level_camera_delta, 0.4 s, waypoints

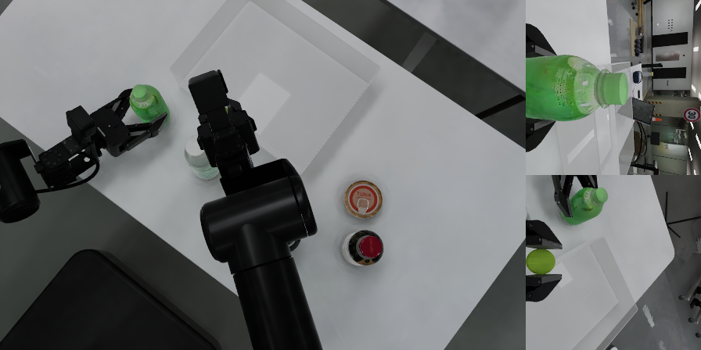R -72 811 254, -21 72 66, 94 -4 34, 29. L -218 953 311, 74 26 62, 64 0 -77, 61. Camera 1027, 0 98 18, 100 0 0

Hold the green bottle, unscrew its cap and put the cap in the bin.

R546520496502535502471 L499516502500496500459
